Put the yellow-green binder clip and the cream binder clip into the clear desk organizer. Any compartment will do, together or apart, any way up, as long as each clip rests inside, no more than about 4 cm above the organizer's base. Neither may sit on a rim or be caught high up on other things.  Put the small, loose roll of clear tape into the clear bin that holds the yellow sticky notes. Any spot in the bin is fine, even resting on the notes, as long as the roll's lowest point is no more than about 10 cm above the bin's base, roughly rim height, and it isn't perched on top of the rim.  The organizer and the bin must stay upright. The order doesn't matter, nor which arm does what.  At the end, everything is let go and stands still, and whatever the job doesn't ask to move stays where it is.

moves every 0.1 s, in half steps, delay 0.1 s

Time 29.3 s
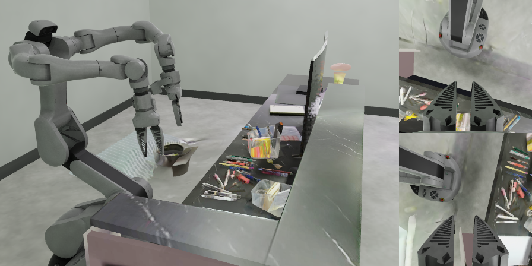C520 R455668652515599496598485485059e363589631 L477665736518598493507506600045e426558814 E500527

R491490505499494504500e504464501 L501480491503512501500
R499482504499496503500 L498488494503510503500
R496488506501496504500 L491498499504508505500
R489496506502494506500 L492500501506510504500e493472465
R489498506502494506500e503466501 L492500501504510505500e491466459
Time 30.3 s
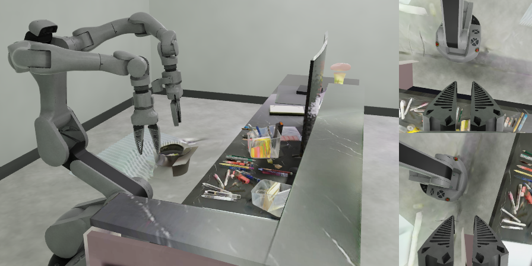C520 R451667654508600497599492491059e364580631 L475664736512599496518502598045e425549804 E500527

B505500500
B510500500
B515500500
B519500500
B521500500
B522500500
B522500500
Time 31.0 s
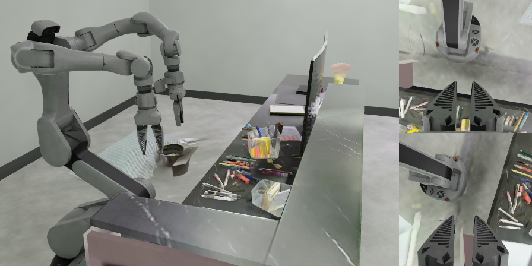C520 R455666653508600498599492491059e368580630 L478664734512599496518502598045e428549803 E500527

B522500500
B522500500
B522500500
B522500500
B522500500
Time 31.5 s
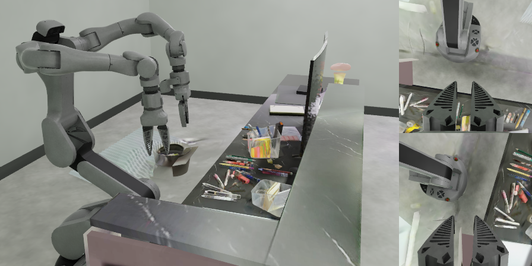C520 R461666651508600498599492491059e374580628 L485664732512599496518502598045e434549801 E500527

B522500500
B522500500
B522500500
B522500500
B522500500
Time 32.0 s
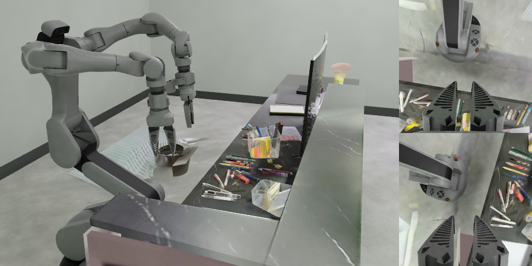C520 R467666649508600498599492491059e380580626 L491664730512599496518502598045e440549799 E500527

B522500500
B522500500
B522500500
B522500500
B521500500
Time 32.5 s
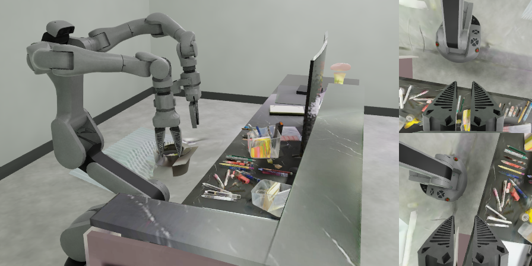C520 R473666647508600498599492491059e386580624 L497664729512599496518502598045e446549797 E500527

B521500500
B521500500
B522500500
B522500500
B522500500
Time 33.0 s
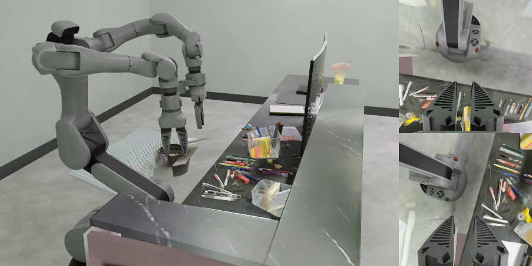C520 R478666645508600498599492491059e391580622 L502664727512599496518502598045e452549795 E500527

B522500500
B522500500
B522500500
B522500500
B522500500
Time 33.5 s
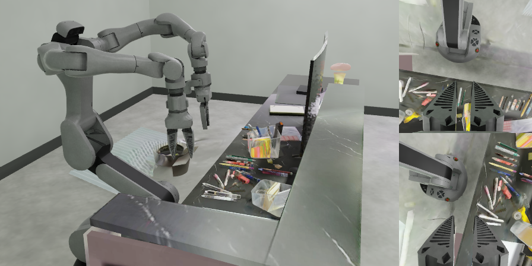C520 R485666643508600498599492491059e398580620 L508664725512599496518502598045e458549793 E500527

B522500500
B522500500
B522500500
B522500500
B522500499
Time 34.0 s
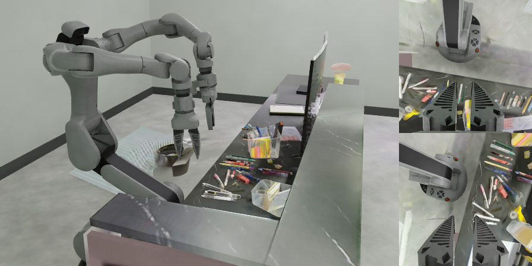C520 R491666641508600498599492491059e404580618 L515664723512599496518502598045e464549791 E500527

B522500500
B522500500
B522500500
B522500500
B522500500
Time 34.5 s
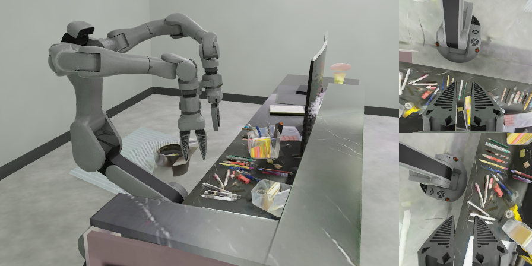C520 R496666639508600498599492491059e409580616 L520664721512599496518502598045e470549789 E500527

B522500500
B522500500
B522500500
B522500500
B522500500
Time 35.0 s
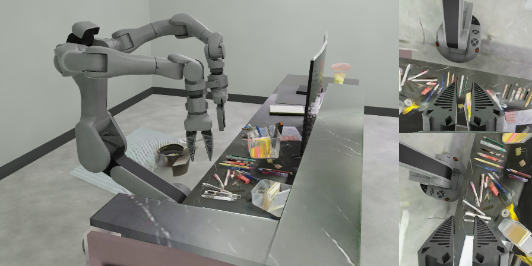C520 R503666637508600498599492491059e416580614 L527664719512599496518502598045e476549787 E500527

B522500500
B522500500
B521500500
B521500500
B521500500
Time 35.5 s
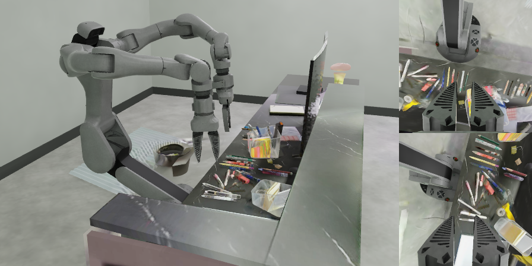C520 R509666635508600498599492491059e421580612 L532664717512599496518502598045e482549785 E500527

B522500500
B522500500
B522500500
B522500500
B522500500
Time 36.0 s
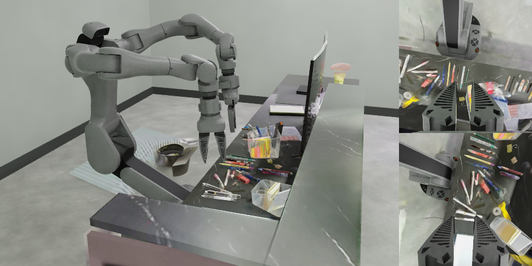C520 R514666633508600498599492491059e427580610 L538664715512599496518502598045e488549783 E500527

B522500500
B522500500
B522500500
B522500500
B522500500
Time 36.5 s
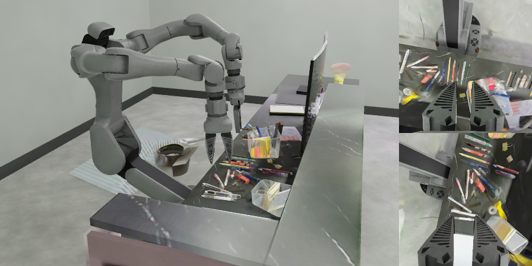C520 R521666631508600498599492491059e434580608 L545664713512599496518502598045e494549781 E500527

B522500500
B522500500
B522500500
B522500500
B522500500
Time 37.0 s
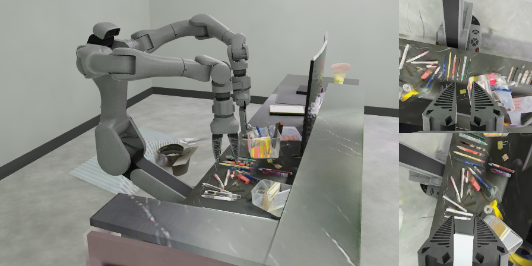C520 R527666629508600498599492491059e440580606 L551664711512599496518502598045e500549779 E500527

B522500500
B522500500
B522500500
B522500500
B522500500
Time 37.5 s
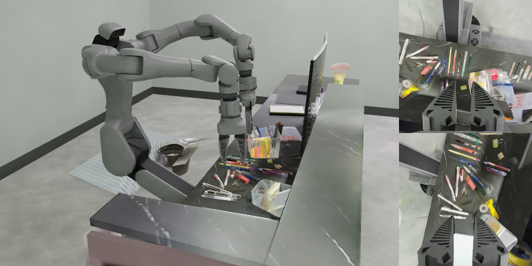C520 R533666627508600498599492491059e446580604 L557664709512599496518502598045e506549777 E500527

B522500500
B522500500
B522500500
B522500500
B522500500
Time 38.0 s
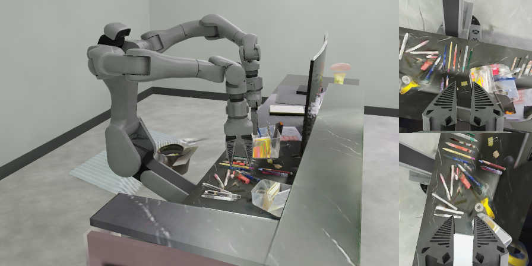C520 R539666625508600498599492491059e452580602 L563664707512599496518502598045e512549775 E500527

B521500500
B521500500
B521500500
B522500500
B522500500
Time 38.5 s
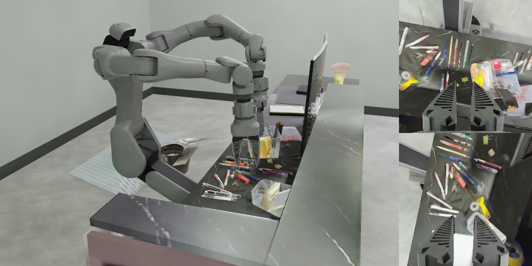C520 R545666623508600498599492491059e458580600 L568664705512599496518502598045e518549773 E500527

B522500500
B522500500
B522500500
B522500500
B522500500
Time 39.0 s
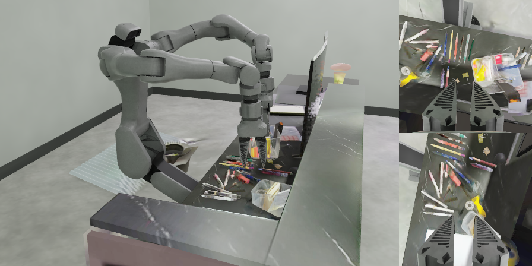C520 R551666621508600498599492491059e464580598 L575664703512599496518502598045e524549771 E500527

B517500500
B512500500
B507500500
hold
hold
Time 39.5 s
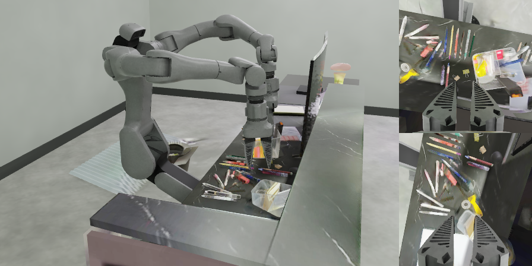C520 R555666620508600498599492491059e468580597 L579664701512599496518502598045e529549769 E500527

hold
hold
R514516516496514501500 L495520491504494499515
R528532533493526504500 L492540484508490497515
R521542533494532506500 L489554487511486496507
R511544522494532506500e552498550 L491556492513484496500e498500437
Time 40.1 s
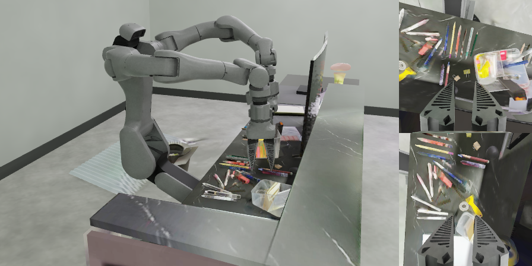C520 R559670623506600494598493479059e474581602 L579668699514599500513499599058e529550765 E500527

R504548513494530506500e545496546 L492556496511484496500e495498434
R512534504492524503500 L503540489508488493500
R506534504495520504500 L502536493507490496500
R497536505497516505500 L496536499506492498500
R497530505497512503500e519502525 L496530501504494501500e494502462
